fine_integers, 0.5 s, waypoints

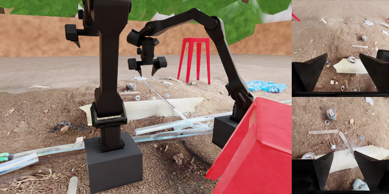R 406 -22 234, 51 -15 -85, -21 -98 5, 53. L 355 250 378, 76 0 -64, 0 -100 -1, 86. Camera -484 335 372, 90 -36 -26, -37 -93 0
40584,-2188,23444,29063,-2915,8202,5313,35532,24977,37771,-28437,24,-13225,8589

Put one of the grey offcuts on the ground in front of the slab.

43220,2449,15478,29112,-3685,6595,4326,35532,24976,37772,-28437,25,-13225,8600
